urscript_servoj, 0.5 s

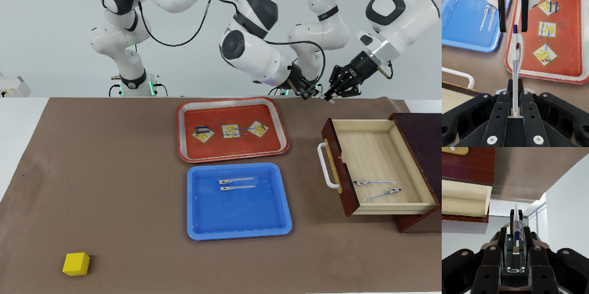R joints 32 23 21 -86 48 133 99, 409 274 292, -20 77 -60, -97 -25 0, 20. L joints -5 -37 11 -146 -35 111 96, 389 343 248, 15 -59 -79, -97 -25 0, 9. Camera 1049 -38 875, -59 3 -81, 2 100 2
servoj([0.5626, 0.4023, 0.3652, -1.5053, 0.8320, 2.3208, 1.7303]) # right
rq_move(196) # right
servoj([-0.0859, -0.6387, 0.1855, -2.5486, -0.6038, 1.9372, 1.6732]) # left
rq_move(229) # left

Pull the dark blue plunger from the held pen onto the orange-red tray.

servoj([0.5495, 0.3763, 0.3623, -1.5226, 0.8412, 2.3043, 1.7245]) # right
rq_move(255) # right
servoj([-0.0859, -0.6388, 0.1864, -2.5488, -0.6050, 1.9413, 1.6735]) # left
rq_move(254) # left
